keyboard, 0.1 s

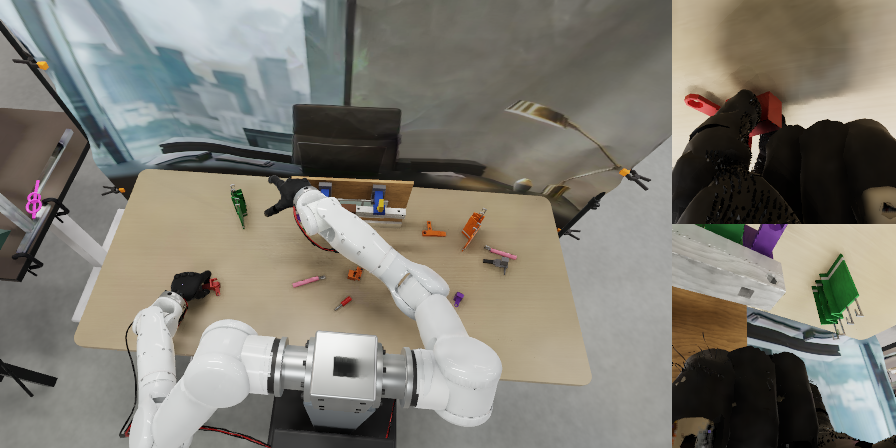R -147 1018 667, -55 83 -5, 0 -6 -100, 92, tips -72 -87 202, -63 -212 199, -21 -125 110, -6 -125 109, 8 -117 98. L -395 1248 483, 54 83 14, -25 0 97, 13, tips -7 133 202, 0 151 193, -19 123 108, -9 124 93, 8 116 92. Camera 1262, 2 86 50, 100 -2 0

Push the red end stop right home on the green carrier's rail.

R> z2 L> r2 w1 x13
